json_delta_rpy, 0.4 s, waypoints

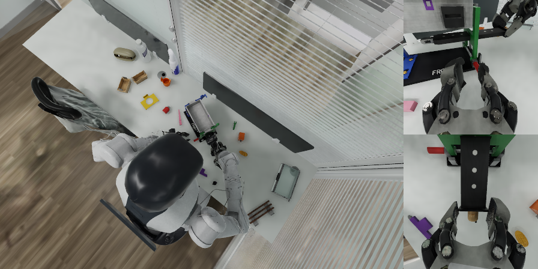R 346 -55 87, 22 48 -85, 93 -37 3, 56. L 284 132 70, 76 -65 0, -65 -76 3, 25. Camera 139 -96 1312, 17 13 -98, 63 -77 1

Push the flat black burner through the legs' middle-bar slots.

{"right": {"position": {"x": 3.6, "y": 8.8, "z": -0.1}, "rotation": {"roll": 0.1, "pitch": -0.1, "yaw": -0.1}, "grip": 0.13}, "left": {"position": {"x": 3.8, "y": 9.6, "z": -0.1}, "rotation": {"roll": 0.2, "pitch": 0.0, "yaw": -0.1}, "grip": 0.20}}
